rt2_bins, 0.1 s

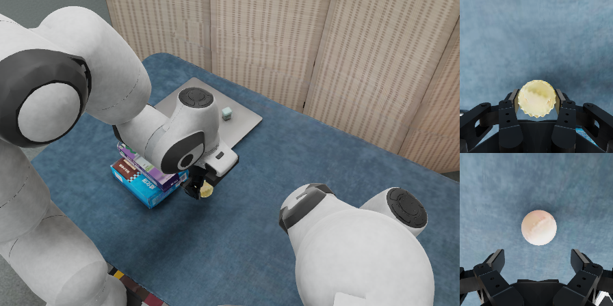R 319 -148 106, -3 20 -98, -98 -20 -1, 85. L 367 209 62, -1 1 -100, -100 9 1, 45. Camera -62 -162 943, 51 34 -79, 56 -83 0

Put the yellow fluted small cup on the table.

0 128 130 129 130 128 129 0 124 124 127 128 128 130 165
